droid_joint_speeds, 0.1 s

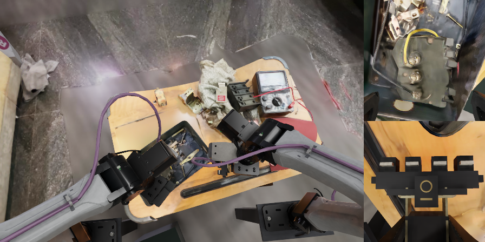R joints 41 83 48 -54 -2 -38, 165 -155 64, -2 4 -100, 98 -18 -3, 33. L joints -58 79 51 -53 -1 -14, 137 96 97, 11 -13 -99, -70 -72 2, 89. Camera 53 21 798, 33 -3 -95, -9 -100 0

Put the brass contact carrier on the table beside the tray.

[-0.01, -0.01, 0.00, 0.00, 0.00, -0.02, 0.75, 0.00, -0.01, 0.00, 0.00, 0.01, 0.00, 0.00]
